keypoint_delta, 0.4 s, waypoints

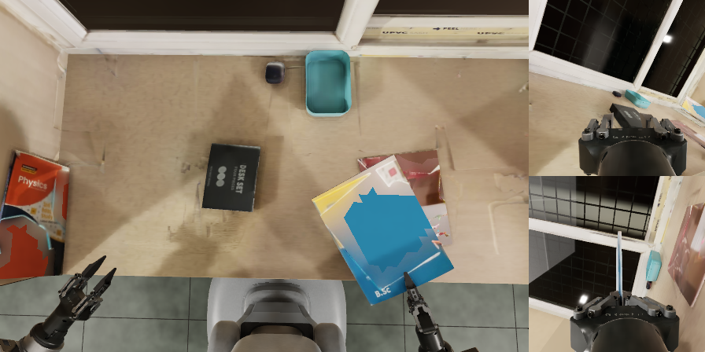R 286 774 -126, -35 -17 92, 14 96 23, 5. L -379 760 -106, 61 10 79, 74 -42 -52, 45. Camera 905, -3 99 12, 100 4 0

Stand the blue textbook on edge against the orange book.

R496464549435495455435483460 L564475544537483438561502463
